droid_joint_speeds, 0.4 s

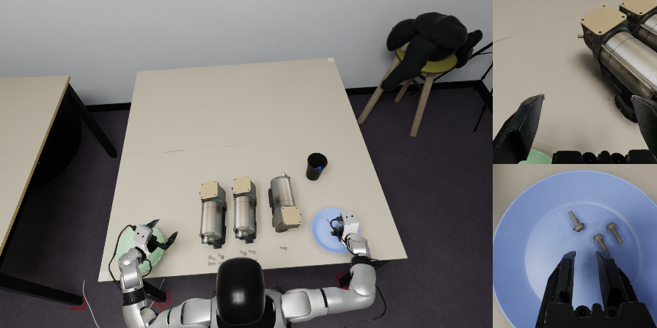R joints -12 -88 25 18 79 24 24, 277 -369 46, 61 6 -79, 9 -100 -1, 19. L joints 3 67 38 -7 -49 37 -53, 290 265 168, 76 -54 -35, -57 -82 2, 81. Camera -86 -8 1174, 52 -2 -85, -7 -100 -2

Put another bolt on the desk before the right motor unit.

[-0.04, 0.08, 0.00, 0.07, 0.04, 0.04, -0.13, 0.77, 0.00, 0.00, 0.00, 0.00, 0.00, 0.00, 0.00, 0.00]
